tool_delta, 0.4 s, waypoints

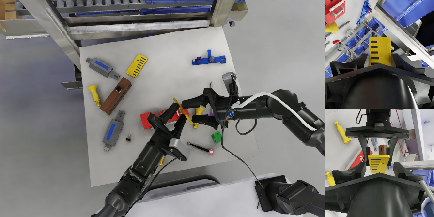R 85 565 150, -85 52 6, -46 -80 37, 61. L 51 592 153, 54 9 84, -51 -76 40, 43. Camera 750, 1 96 27, 100 -1 0

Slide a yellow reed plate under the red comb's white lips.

R487494476511499521501 L514508508503510460457
